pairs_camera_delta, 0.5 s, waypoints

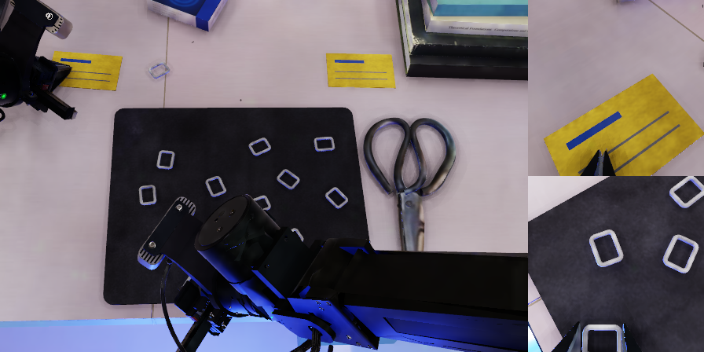R -76 114 712, -56 9 83, 50 -75 42, 24. L -258 -134 834, 43 -25 87, 80 56 -23, 0. Camera 703, 5 -46 -89

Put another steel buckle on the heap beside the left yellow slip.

R: position x=-4 y=-58 z=-2 rotation rx=+0.0 ry=-0.2 rz=-0.2 grip=-24 | L: position x=-2 y=+8 z=+5 rotation rx=-2.2 ry=-1.4 rz=-0.6
